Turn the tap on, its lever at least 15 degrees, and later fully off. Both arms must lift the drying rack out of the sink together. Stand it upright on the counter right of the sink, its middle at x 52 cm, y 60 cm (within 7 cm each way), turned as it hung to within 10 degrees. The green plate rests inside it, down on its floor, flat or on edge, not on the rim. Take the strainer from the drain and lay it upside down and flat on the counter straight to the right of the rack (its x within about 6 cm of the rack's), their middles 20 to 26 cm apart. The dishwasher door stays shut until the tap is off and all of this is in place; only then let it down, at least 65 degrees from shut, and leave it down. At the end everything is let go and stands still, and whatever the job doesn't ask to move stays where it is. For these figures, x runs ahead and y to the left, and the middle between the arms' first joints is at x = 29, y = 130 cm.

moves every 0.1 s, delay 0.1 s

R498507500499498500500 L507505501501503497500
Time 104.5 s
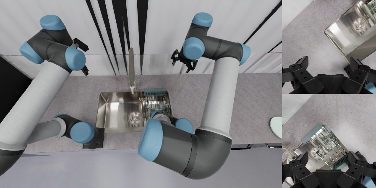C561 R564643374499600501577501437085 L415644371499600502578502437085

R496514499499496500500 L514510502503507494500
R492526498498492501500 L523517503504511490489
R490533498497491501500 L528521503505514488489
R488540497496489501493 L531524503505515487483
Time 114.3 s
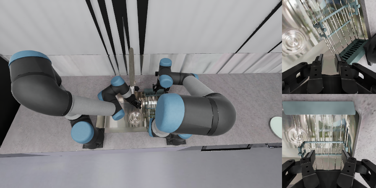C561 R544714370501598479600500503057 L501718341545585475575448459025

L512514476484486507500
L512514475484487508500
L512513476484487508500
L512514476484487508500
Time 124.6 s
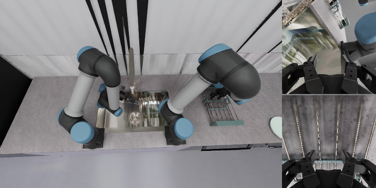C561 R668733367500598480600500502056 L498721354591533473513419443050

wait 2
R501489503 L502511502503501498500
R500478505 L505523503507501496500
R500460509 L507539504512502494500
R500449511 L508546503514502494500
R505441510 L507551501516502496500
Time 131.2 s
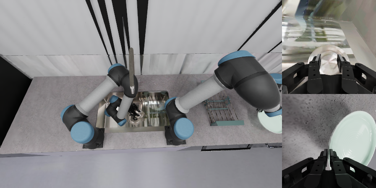C561 R725708331528589464555454430006 L502777352579556477485480403033

R446480528501517497494 L505470506483486494490
R446483528501518496494 L503468505483487494490
R445488528501518495494 L501458505483489493490
R444491529501518494494 L499449506482490493490
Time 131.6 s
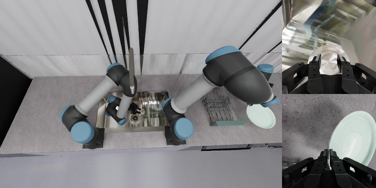C561 R706702341523589459536454419006 L504767354587545480500460408033

R443495529502518493494 L496439506483494493490
R443498528502518492494 L494435506485496494490
R444500527502518492494 L492433501489500496490
R445500527502518492494 L491433496491501498490
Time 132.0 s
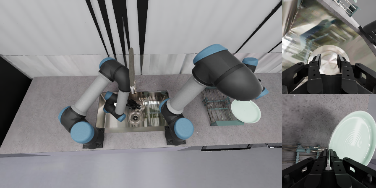C561 R686701351520588457513454412006 L503746356592534479502442418033

R456499522501514493494 L489435489498503500490
R466499516501511494494 L486436485503503500490
R482499508500505497494 L491444482512503501490
R491499503 L498451481518503502490
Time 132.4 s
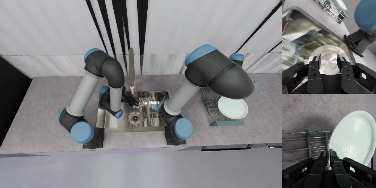C561 R671701359520587455494455411006 L499723352591533475499441419033

R498498500 L509465485522503502490
R498498500 L514473488522503501490
R498498500 L520482494521503500490
L522484496522503500490
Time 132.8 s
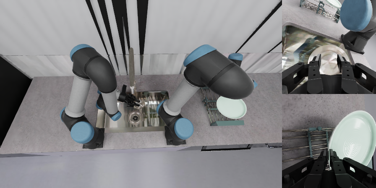C561 R670701359519587454493455411006 L502710347589541482497464407033

L524487502522503499490
L524487504522502498490
L526489510522501498490
L527489513522500498490
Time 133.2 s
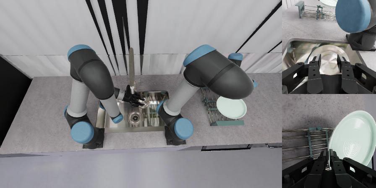C561 R670700359520587454493455411006 L511706349589544491494491401033

L528490517522500498490
L528490519522499497490
L529490521523499497490
L530491522523499497490
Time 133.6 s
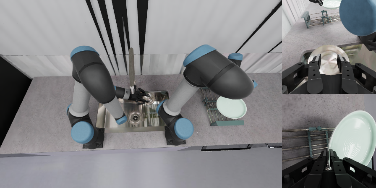C561 R669700359520587454493455411006 L521703355590543504495520402033

L530491523522499498490
L529491523522499499490
L529491523522498499490
L529491522523498499490
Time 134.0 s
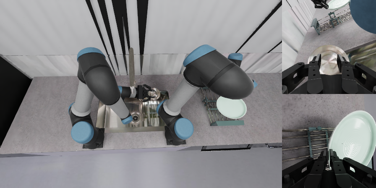C561 R669700359520587454493455411006 L532700364591539517497547412033

L529492522522498499490
L529491521522498500490
L523493517517498500490
L518494512513498500490
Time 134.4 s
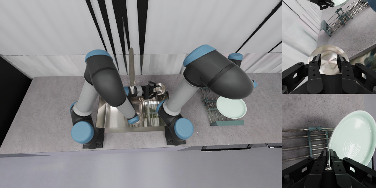C561 R669700359520587454493455411006 L542697372590532530499569428033

L509496506507499500490
L505498502503500500490
hold
hold
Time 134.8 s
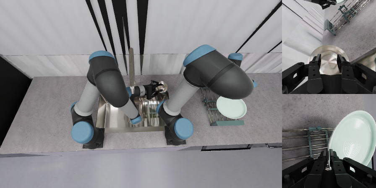C561 R669700359520587454493455411006 L545696374589530533500575434033

hold
hold
R494512500499500496494
R488523500498500492494
R488533500498500492494
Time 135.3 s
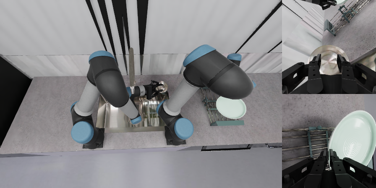C561 R669701359521586454492455411006 L545696374590529533500575434033

R492535500499500495494
R494529500500500501494
R494521500500500504494
R490513500499500508494
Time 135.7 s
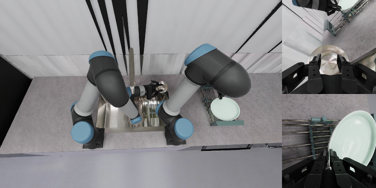C561 R665713359526584453489454412006 L545696374590529533500575434033

R487511500499500510494
R490513500500500513494
R496515501500500515494
R501515501500500514494
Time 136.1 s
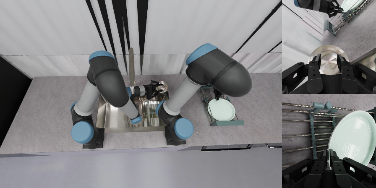C561 R660718359515587452496452412006 L545696374590529533500575434033

R502512501500500512494
R504508500500500507494
R506505500500500503494
R510504501500500497494
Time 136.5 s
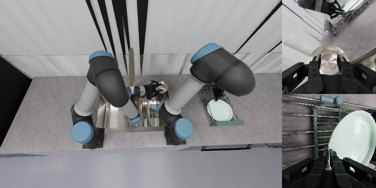C561 R660721359503588452502452412006 L545696374590529533500575434033

R513504501500500494494
R511505501500500492494
R506506500500500493494
R502508500500500493494
